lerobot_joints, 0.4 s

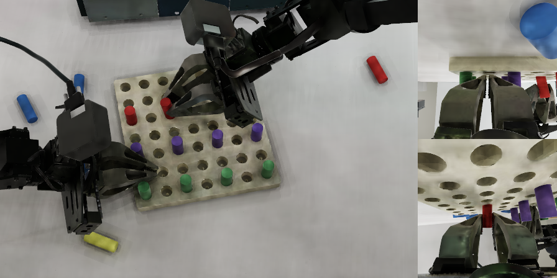R joints 22 45 7 72 57 -130, 354 51 38, -21 78 -59, -98 -18 10, 12. L joints -8 35 53 72 -56 -3, 264 83 28, 16 -81 -56, 98 19 0, 2. Camera -1 5 702, 42 0 -91, 0 -100 0
{"right_j1.pos": 21.7, "right_j2.pos": 45.1, "right_j3.pos": 7.4, "right_j4.pos": 72.2, "right_j5.pos": 57.2, "right_j6.pos": -129.7, "right_grip.pos": 17, "left_j1.pos": -7.8, "left_j2.pos": 35.2, "left_j3.pos": 52.9, "left_j4.pos": 72.4, "left_j5.pos": -56.1, "left_j6.pos": -3.0, "left_grip.pos": 2}

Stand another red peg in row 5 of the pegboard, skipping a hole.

{"right_j1.pos": 21.3, "right_j2.pos": 45.4, "right_j3.pos": 6.8, "right_j4.pos": 72.6, "right_j5.pos": 57.2, "right_j6.pos": -130.7, "right_grip.pos": 0, "left_j1.pos": -7.7, "left_j2.pos": 36.0, "left_j3.pos": 52.7, "left_j4.pos": 72.4, "left_j5.pos": -54.8, "left_j6.pos": -3.4, "left_grip.pos": 3}
